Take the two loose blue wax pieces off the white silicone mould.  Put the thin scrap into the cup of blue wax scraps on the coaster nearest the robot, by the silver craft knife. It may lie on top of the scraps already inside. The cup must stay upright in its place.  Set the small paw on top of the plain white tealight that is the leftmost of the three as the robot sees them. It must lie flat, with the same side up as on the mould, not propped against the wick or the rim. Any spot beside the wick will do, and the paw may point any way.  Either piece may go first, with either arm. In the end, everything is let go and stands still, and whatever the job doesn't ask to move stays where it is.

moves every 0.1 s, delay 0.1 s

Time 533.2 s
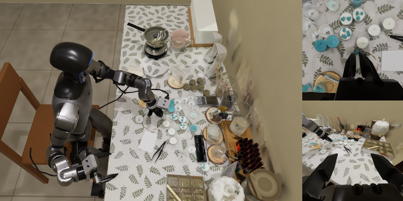C557 R464729327589526538539501408082e400738340 L513768401546587484467500406008e463729434

L507508489503504499500
L505506492502504499500
L503503496502502499500
L503500497
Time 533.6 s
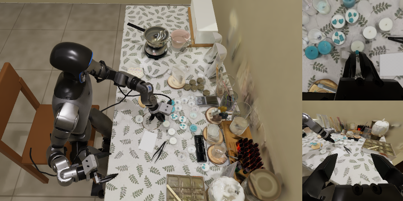C557 R464729327589526538539501408082e400738340 L515771397544588483463501407008e465726431

L502498498
L502498499
L502498498
L502498498
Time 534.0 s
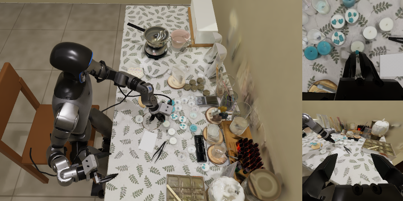C557 R464729327589526538539501408082e400738340 L515771396545588483463501407008e465726430

L501499499
hold
hold
hold
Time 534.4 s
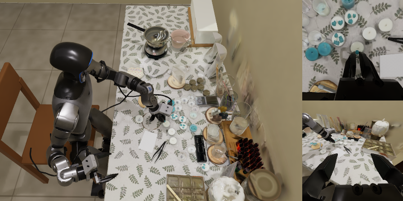C557 R464729327589526538539501408082e400738340 L515770396545588484463502407008e465725430

L504501498
L509503496
L511505497
L510507499
L507507500
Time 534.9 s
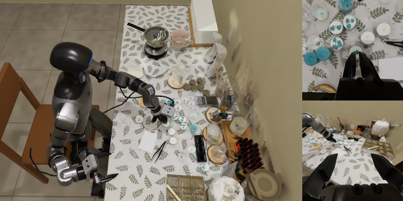C557 R464729327589526538539501408082e400738340 L518771394545587483462502408008e466723427

L505507501
L503506502
L502505502
L501504502
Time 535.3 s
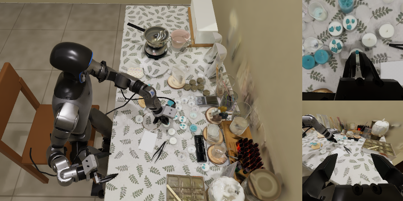C557 R464729327589526538539501408082e400738340 L520773394545588483462502407008e467721424

L501502502
L500502501
hold
hold
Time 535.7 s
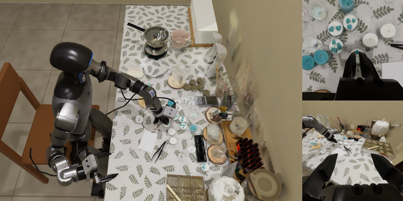C557 R464729327589526538539501408082e400738340 L520773394545588483462502407008e467721424

hold
L500501501500500500508
L499501501500500500508
L499501500500500500505
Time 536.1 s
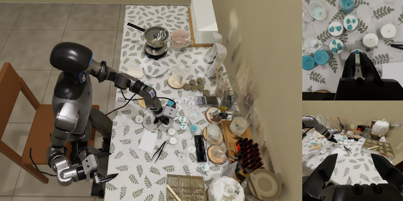C557 R464729327589526538539501408082e400738340 L520773394546587484462502407012e467721424

hold
hold
hold
L499493500
L498485501
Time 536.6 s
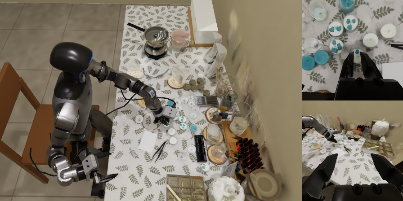C557 R464729327589526538539501408082e400738340 L520773395546587484462503407015e467722425

L494474501
L491467501
L486467501
L483471502
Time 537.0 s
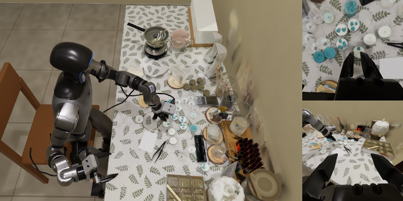C557 R464729327589526538539501408082e400738340 L518766397546588486463505407015e467722428

L485478500497501500500
L490484500
L495490500
L498494499
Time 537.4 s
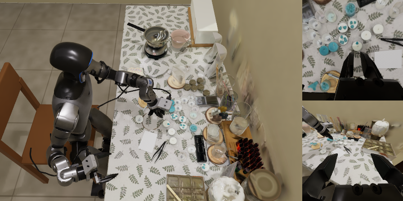C557 R464729327589526538539501408082e400738340 L513760397546588485463504407015e466724430

L500497499
L500498499
L500498499
L500498499
hold
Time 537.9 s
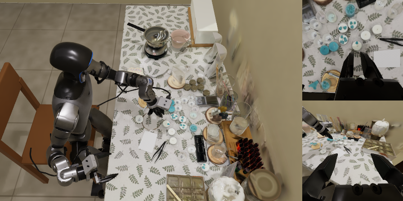C557 R464729327589526538539501408082e400738340 L513759397546588485463503407015e466725431

hold
hold
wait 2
L498500506500505500500
L495500512500510500500
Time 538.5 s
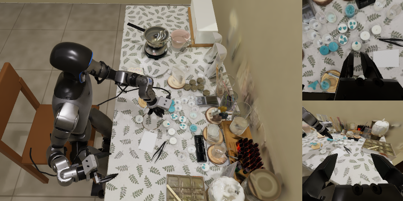C557 R464729327589526538539501408082e400738340 L513758397546587483462502407015e465724432

L489500528502522500500
L483501538502532500500
L478502548504540500500
L475503549504544500500
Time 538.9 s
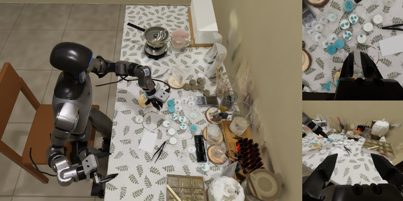C557 R464729327589526538539501408082e400738340 L510758410539587472440501420015e463720446

L474504544502547500500
L474507548502547501500
L477509551502546500500
L479511552502545499500
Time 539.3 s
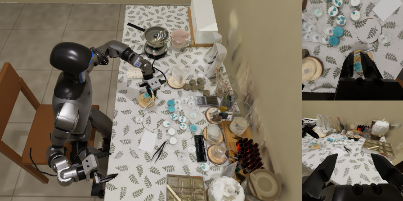C557 R464729327589526538539501408082e400738340 L501759427519588457408501461015e454709463

L483518548503536499500
L486521544503527499500
L492523531503514499500
L495524521502506499500
